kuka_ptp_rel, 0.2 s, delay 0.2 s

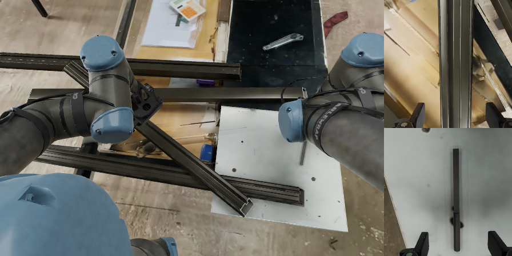R joints -74 -99 -127 -44 89 -152, 462 -260 54, 0 0 -100, 21 98 0, 70. L joints -73 -90 -135 -40 89 140, 424 233 76, 7 -1 -100, -83 55 -6, 72. Camera 71 0 759, 44 10 -89, 12 -99 -6

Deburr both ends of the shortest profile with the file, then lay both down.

R: PTP_REL {A1 0.07, A2 -1.60, A3 -0.62, A4 2.28, A5 0.00, A6 0.05}
R: GRIP(34.2)
L: PTP_REL {A1 -0.03, A2 -1.08, A3 -0.27, A4 1.22, A5 0.04, A6 -0.02}
L: GRIP(66.2)
